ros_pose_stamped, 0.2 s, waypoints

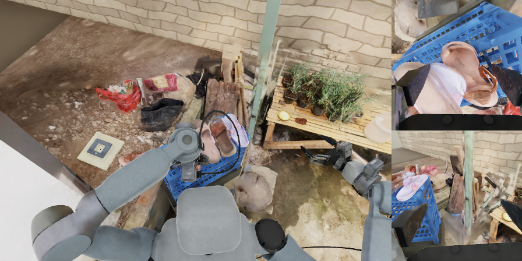R 309 -444 434, 88 38 -28, 39 -92 -1, 101. L 282 21 382, 24 -6 -97, 6 100 -4, 84. Camera -101 23 1217, 54 -3 -84, -10 -99 -3
right_pose: {position: {x: 0.3086, y: -0.4440, z: 0.4343}, orientation: {x: -0.784, y: -0.156, z: -0.588, w: 0.126}}
right_gripper: {position: 0.1014}
left_pose: {position: {x: 0.2817, y: 0.0214, z: 0.3820}, orientation: {x: 0.029, y: 0.992, z: -0.025, w: 0.123}}
left_gripper: {position: 0.0841}

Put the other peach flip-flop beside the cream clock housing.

left_pose: {position: {x: 0.2822, y: 0.0199, z: 0.3652}, orientation: {x: 0.023, y: 0.994, z: -0.005, w: 0.109}}
left_gripper: {position: 0.0770}
